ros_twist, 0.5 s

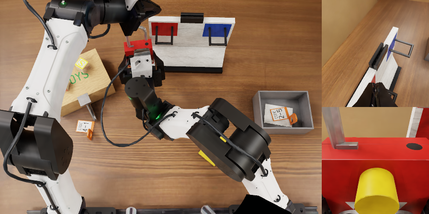R 442 84 124, 97 11 -20, 12 -99 2, 76. L 471 35 299, 34 -81 -48, -92 -38 -1, 0. Camera 12 24 910, 33 0 -94, -2 -100 -1

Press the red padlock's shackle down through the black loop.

right_twist: {linear: {x: 0.008, y: -0.021, z: -0.002}, angular: {x: 0.00, y: 0.00, z: -0.10}}
right_gripper: {position: 0.060}
left_twist: {linear: {x: -0.001, y: 0.001, z: 0.002}, angular: {x: 0.00, y: 0.00, z: 0.00}}
left_gripper: {position: 0.000}
